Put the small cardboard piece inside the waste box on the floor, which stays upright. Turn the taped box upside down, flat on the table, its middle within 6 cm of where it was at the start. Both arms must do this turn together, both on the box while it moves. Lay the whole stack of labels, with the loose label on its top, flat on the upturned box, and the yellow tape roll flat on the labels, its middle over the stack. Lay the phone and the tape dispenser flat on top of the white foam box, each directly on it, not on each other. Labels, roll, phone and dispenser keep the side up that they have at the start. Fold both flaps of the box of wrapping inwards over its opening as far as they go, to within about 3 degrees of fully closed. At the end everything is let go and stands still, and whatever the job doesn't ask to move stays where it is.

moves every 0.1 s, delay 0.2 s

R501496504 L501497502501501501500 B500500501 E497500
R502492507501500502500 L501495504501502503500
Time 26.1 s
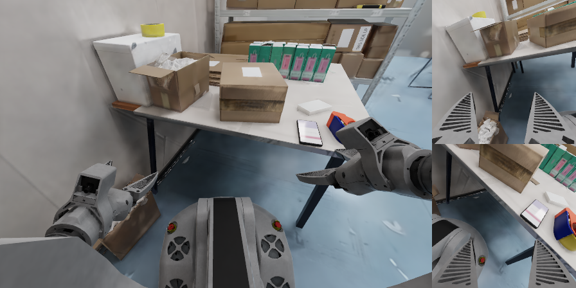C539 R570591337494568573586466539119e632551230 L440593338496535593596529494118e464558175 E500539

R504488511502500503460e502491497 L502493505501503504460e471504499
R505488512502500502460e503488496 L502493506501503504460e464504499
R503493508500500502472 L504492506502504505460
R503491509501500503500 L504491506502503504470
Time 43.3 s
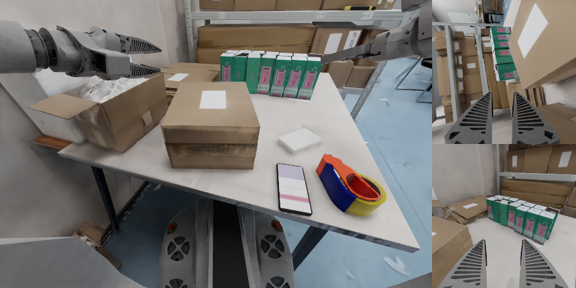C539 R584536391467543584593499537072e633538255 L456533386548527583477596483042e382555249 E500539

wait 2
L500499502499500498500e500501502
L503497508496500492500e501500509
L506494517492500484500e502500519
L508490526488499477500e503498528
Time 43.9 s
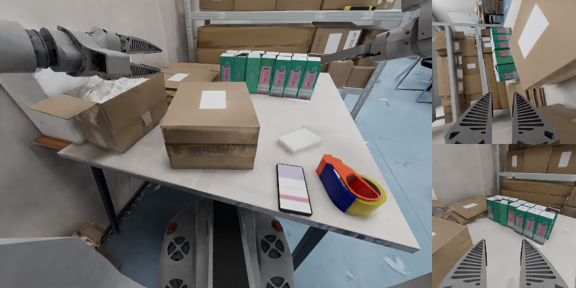C539 R583535389467543584593499536072e631537252 L455532385549527583478596483042e380554249 E500539

L510489533483499473500e504494536
L512492537478498471500e505490542
L515496539474497471500e507484546
L519503536471497473500e508479546
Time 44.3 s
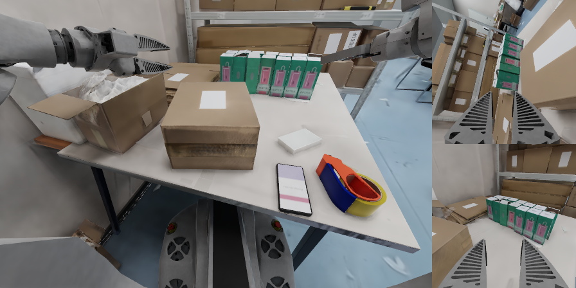C539 R583535389467543584593499536072e631537252 L461533395560527576510591460042e381553261 E500539

L520509530469498476500e508474545
L520513523467498480500e509470542
L518515515467497484500e509466538
L516513506469497488500e508466532
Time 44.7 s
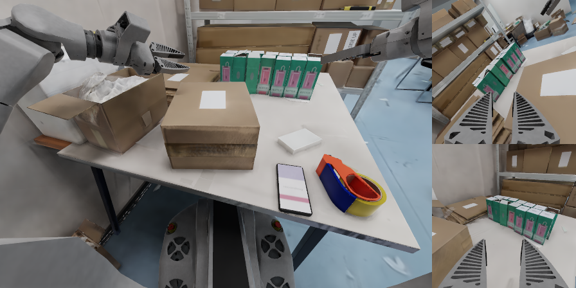C539 R583535389467543584593499536072e631537252 L472541406570534563539555426042e384545278 E500539

L512511499473497492500e508467525
L508507495477497495500e506471519
L504503495483497497500e505478513
L501499497490498498500e503486507
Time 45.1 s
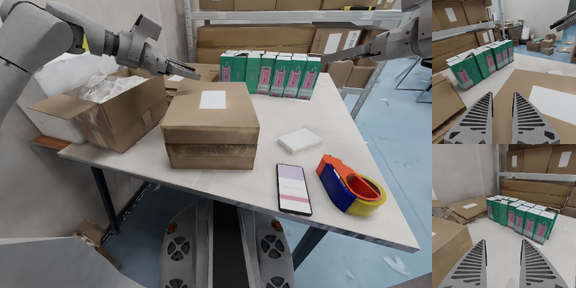C539 R583535389467543584593499536072e631537252 L479550406575547547547512412042e387533290 E500539

L500498500497499499500e501494502
hold
hold
hold
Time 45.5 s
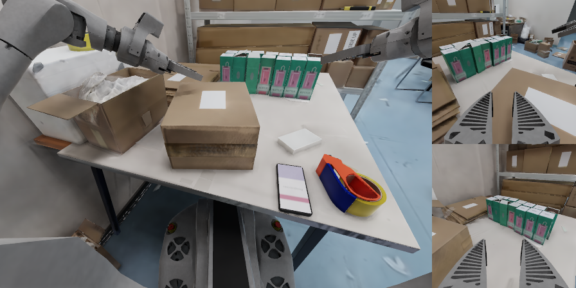C539 R583535389467543584593499536072e631537252 L480550405576550542549500413042e389528293 E500539

hold
L500509500e500504499
L500525500e499511496
L500530499e499513495
L500519499e499508497
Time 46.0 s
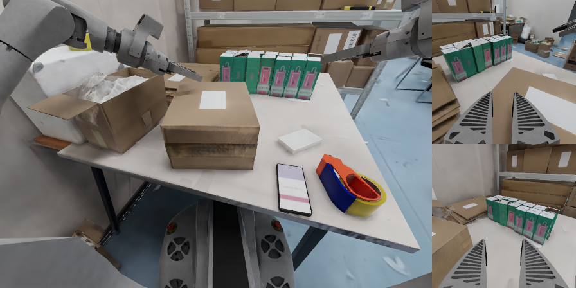C539 R583535389467543584593499536072e631537252 L480552405575550542549500413042e388529293 E500539

L500506499
L500502500
hold
hold
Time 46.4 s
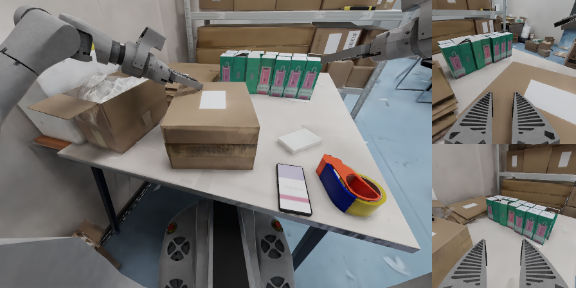C539 R583535389467543584593499536072e631537252 L480558405576550542549500413042e388531292 E500539

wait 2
R500501500e500501500
R499502502500500501500e500502501
R499503504e499504502
R499503506501499502500e499505503
R500502509501498502500e499506504
R498505510501498503500e498507506
R497503512501497503500e498508508
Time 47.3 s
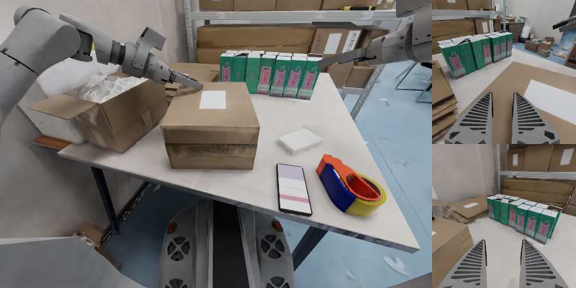C539 R582538390466543584593501537072e630538253 L480558405576550542549500413042e388531292 E500539

R495505513501496503500e498509510
R493503515502496503500e497509511
R490504515502496503500e497510512
R488506515502495502500e496510513
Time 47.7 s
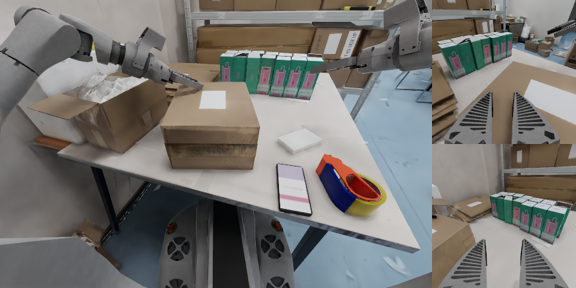C539 R579544394460543581590505542072e629542256 L480558405576550542549500413042e388532292 E500539

R486506516502493502500e496509515
R483506516502492502500e495508517
R481505515502492501500e495507518
R478506514502492500500e495506519
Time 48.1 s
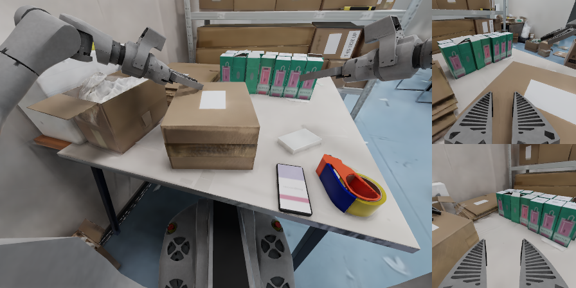C539 R573552399451542577586508550072e628546262 L480558405576550542549500413042e388532292 E500539

R475506513502491500500e494504520
R473507511502490499500e494502521
R473508509501489498500e494500522
R473508507501489498500e494498522
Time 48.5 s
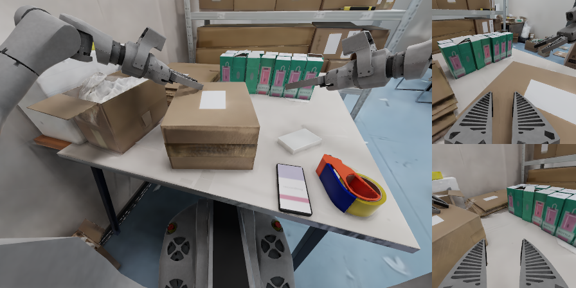C539 R563560403442543569579508561072e625549269 L480558405575550542549500413042e388532292 E500539

R474506505501489497500e494497522
R474509502501488496500e494495521
R476510500500488495500e494493521
R480509499500488494500e495491520
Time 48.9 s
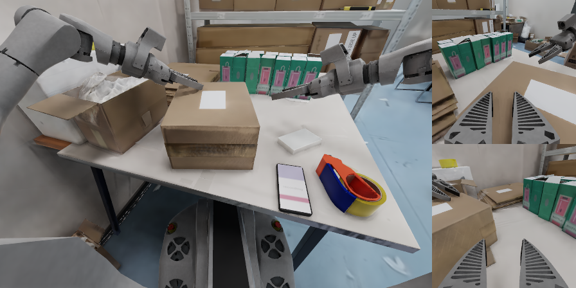C539 R552570403434548558568507573072e623549276 L480558405575550542549500413042e388532292 E500539

R482509498500489494500e495490518
R485508497500489493500e496489516
R489510495500490493500e496489515
R493507495500491493500e497489512
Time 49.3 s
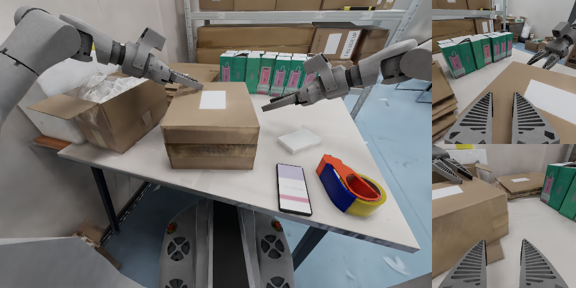C539 R543579400430556544556504583072e621546283 L480558405575550542549500413042e388532292 E500539

R496510493499491493500e498490511
R498508494500492494500e498490510
R500506495500493495500e499490508
R502505495499494495500e499491507
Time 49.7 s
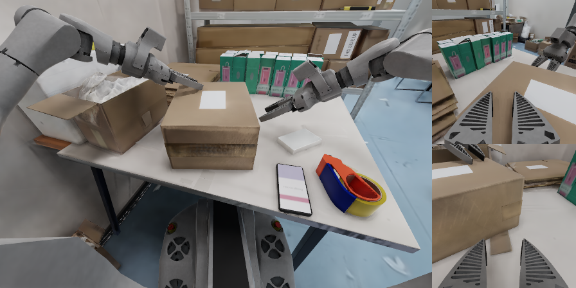C539 R541586396431564533545502590072e619543288 L480558405575550542549500413042e388532292 E500539

R502502497500496496500e499493506
R501501498500497497500e499495504
R501502498500498498500e500497502
Re500498501
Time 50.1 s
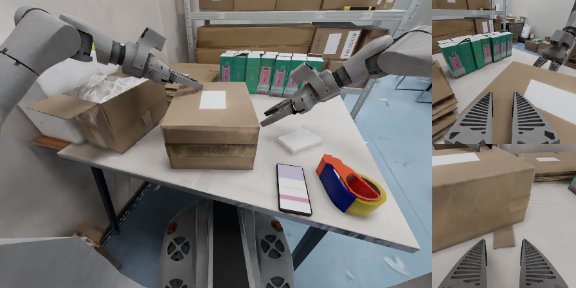C539 R541589393433569527538501592072e619540290 L480558405575550542549500413042e388532292 E500539

hold
hold
hold
hold
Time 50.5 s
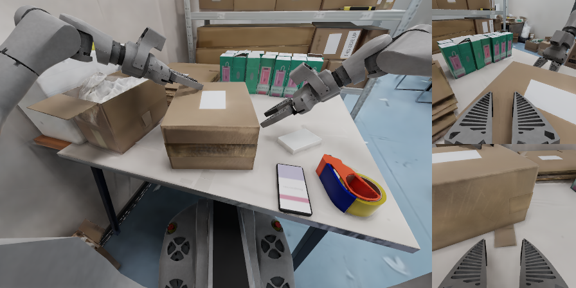C539 R541589393433569527537500593072e618540291 L480558405575550542549500413042e388532292 E500539

R492511505500498500500e494505507
R474533512500495500500e481516519
R465538512500494500500e476519522
R476524504499496500500e485512513
R491507501
R498502500
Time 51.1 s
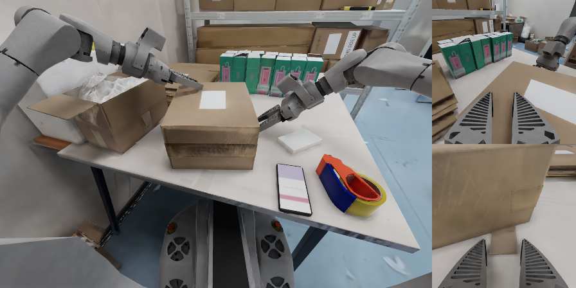C539 R534599397432570523532500595072e613543296 L480558405575550542549500413042e388532292 E500539

hold
hold
hold
R500501499500500500460
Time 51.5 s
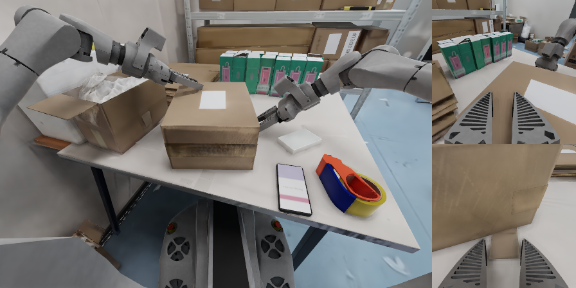C539 R532600397432570523531500595072e612544297 L480558405575550542549500413042e388532292 E500539

R500501499500500500460
R501502500500500500460
R501502500500500500460
R501502500500500500460
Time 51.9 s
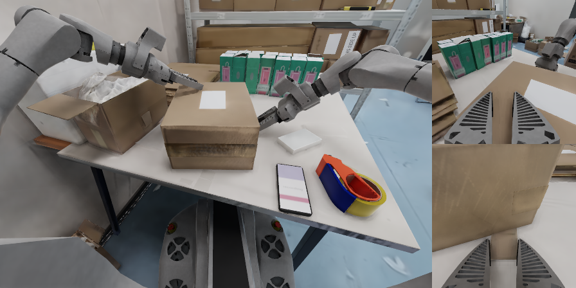C539 R532600397432569523531500595055e612544297 L480558405575550542549500413042e388532292 E500539

hold
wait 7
R502504500
R503507500
R509506500
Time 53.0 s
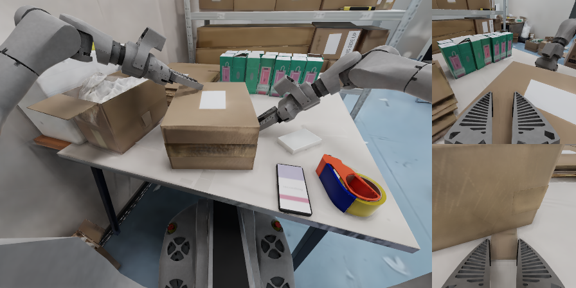C539 R532600397431569523531500595056e612544297 L480558405575550542549500413042e388532292 E500539

R515506499
R515506499
R516506500
R518506500
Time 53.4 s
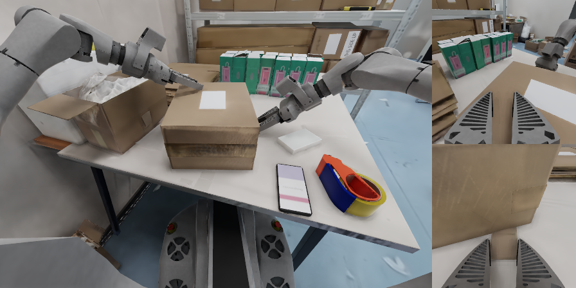C539 R533600397431568522530499595055e613544296 L480558405575550542549500413042e388531292 E500539

R519506500
R518506500
R517506500
R516506500
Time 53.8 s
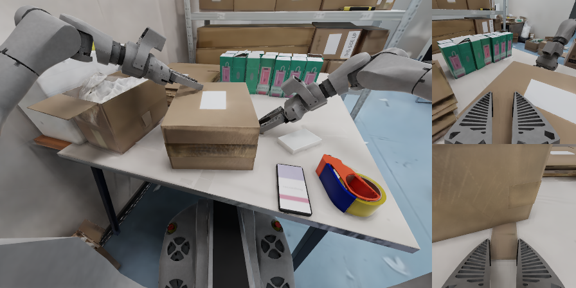C539 R538600397431568522530499595055e614544295 L480558405575550542549500413042e388532292 E500539

R513506500
R512506500
R512506500
R513506500
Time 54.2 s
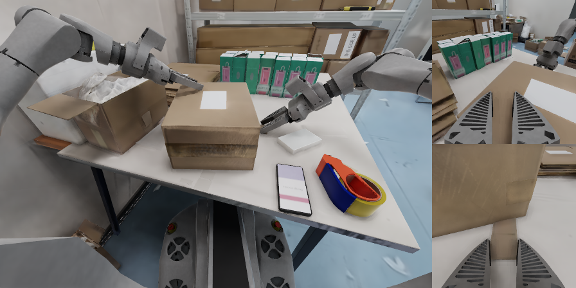C539 R541600397431568522530499595055e614544295 L480558405575550542549500413042e388532292 E500539

R513507500
R512507500
R511506500
R511506500e504494498
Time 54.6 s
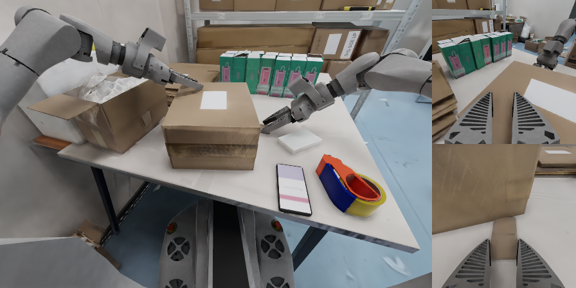C539 R544600397431568522530499595055e615544294 L480558405575550542549500413042e388532292 E500539

R511507500e504494498
R511506500
R511506500
R511506500
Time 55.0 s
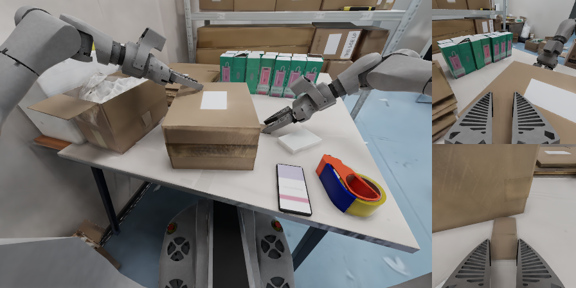C539 R545600397430568522530499595055e615542294 L480558405575550542549500413042e388532292 E500539

R510506500
R510507500
R510507500
R510506500
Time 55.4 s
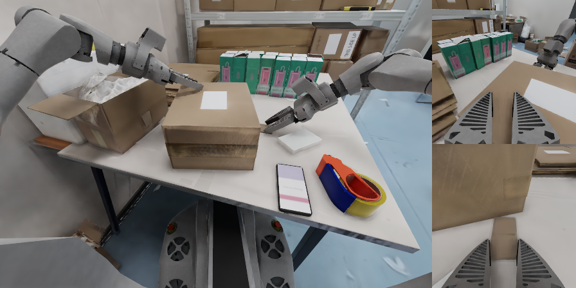C539 R546600397430568522530499595055e616542294 L480558405575550542549500413042e388532292 E500539

R510506500
R509506500
R509506500
R509506500
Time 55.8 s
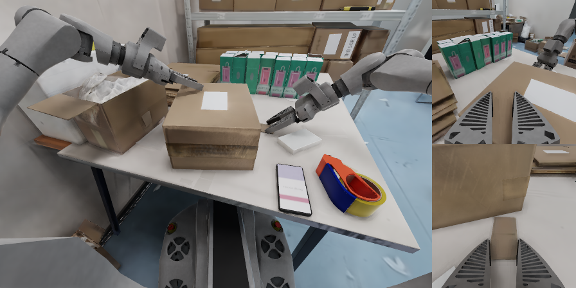C539 R547600397431568523530499595055e616542294 L480558405575550542549500413042e388532292 E500539

R509506499
R507506499e503495499
R506506499e502495499
R506506500
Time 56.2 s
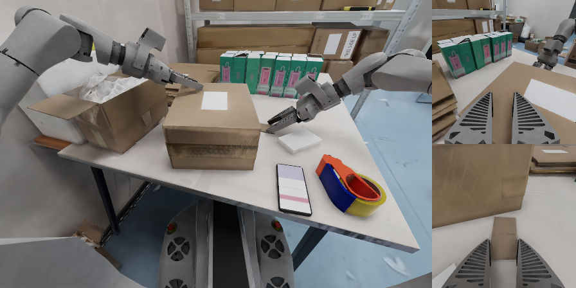C539 R549600397431568523531499595055e616542294 L480558405575550542549500413042e388532292 E500539

R505506499
R505506499
R505506499
R505506499
R505506499
R504502499 L500498500
R504498499 L500496500
R504492499 L500494500
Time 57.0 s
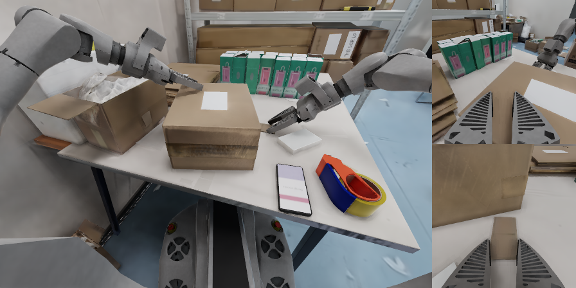C539 R549600397431568523531499595055e616541293 L480558405575550542549500413042e388532292 E500539

R502487499 L501492500
R500483500 L501490499
R499482501 L502490499
R499484502 L502492498
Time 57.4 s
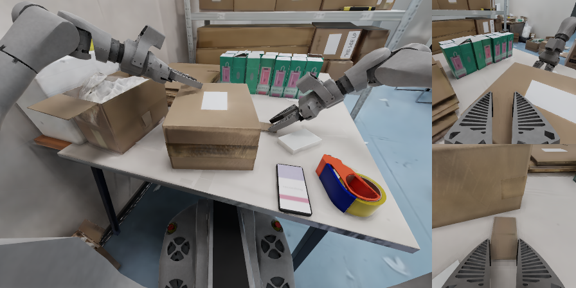C539 R550598396432570522531500595055e617539293 L479557406575550543549500413042e388531292 E500539

R498470501 L503486498
R498454501 L503478498
R497443502 L503468498
R497443502 L503464498
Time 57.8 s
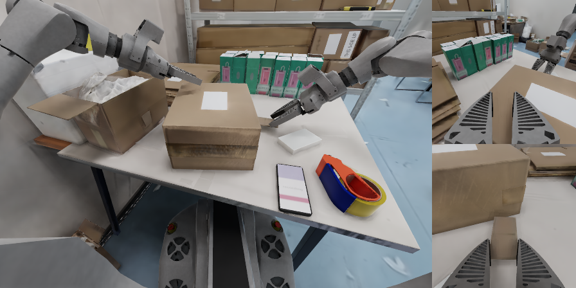C539 R550590396432570522531500595055e617536294 L479553406575551543550500413042e388529293 E500539

R498443502e500472507 L503462499
R497443502e499471508 L503462499
R498459503 L502475499
R498482502 L501489500
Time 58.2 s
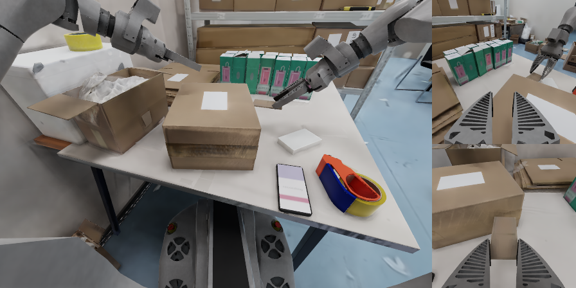C539 R549570396432570522531501595055e617528297 L480540405575550542549500413042e389523295 E500539

R499496500 L501498499
R499498500 L502499499
R499498499 L502499499
L502499499
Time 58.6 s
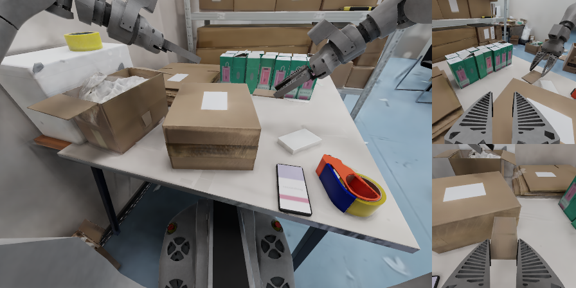C539 R549563397432570523531499595055e617524298 L480536405575550543549500413042e390521296 E500539

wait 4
L499500502501500501500e500501500
L497502506505500502500e498507498
L495502512512500504500e496515494
L492505516518499506500e494524489
L490504516523499508500e492529484
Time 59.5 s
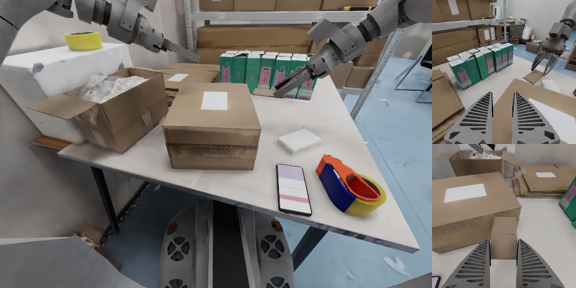C539 R549562396432570523531500595055e617524298 L479535407574549545549506413042e389522295 E500539

L490503512526500511500e491533480
L491498505530501513500e491534475
L496492494532502515500e490535470
L501490482533503517500e490533466
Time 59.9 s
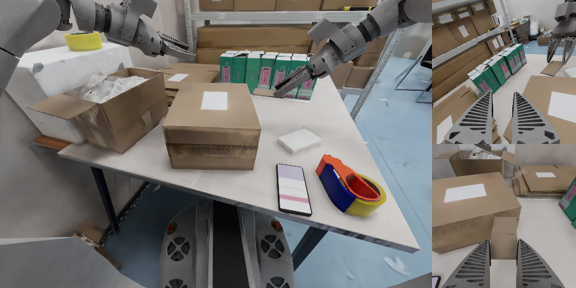C539 R549562396432570523531500595055e617524298 L474532414567540563547543423042e386533289 E500539

L509488470533505518500e491529463
L518490458532507519500e491525461
L525494448530509521500e492520460
L532500441527510521500e492514461
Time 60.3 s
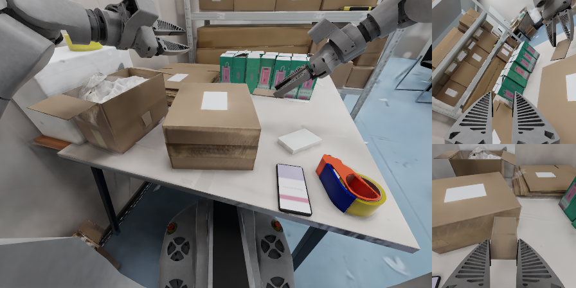C539 R549562396432570523531500595055e617524298 L473522407561521576529584454042e383544276 E500539

L535505440524510520500e493510464
L536511442520510518500e495506468
L532514448516510516500e496504474
L525515459511508512500e497502480
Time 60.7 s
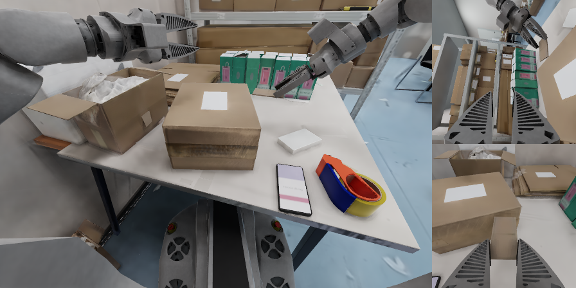C539 R549562396432570523531500595055e617524298 L484519385566510575498599489042e380550262 E500539

L516511475506505507500e498500488
L508507489502502503500e499499495
L503503497
hold
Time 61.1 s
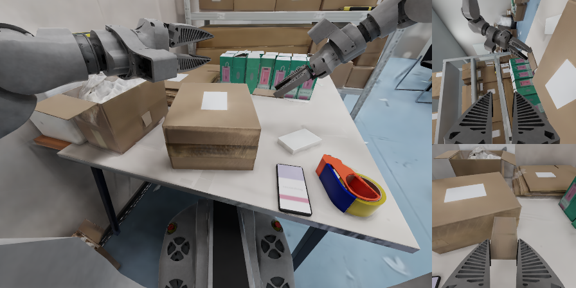C539 R549562396432570523531500595055e617524298 L493522372571509570483599504042e379551254 E500539

hold
hold
R506490494498503502490e505494494
R515471479493509505490e513483482
R519465476492511505490e515481479
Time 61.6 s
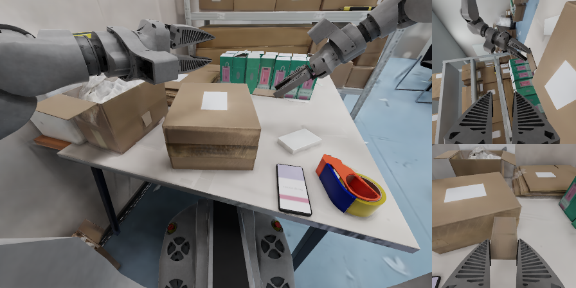C539 R549562396431569522532501595055e617523297 L493523371571510570483598504042e379550254 E500539

R514476488497506502490e508488488
R506493498
hold
hold
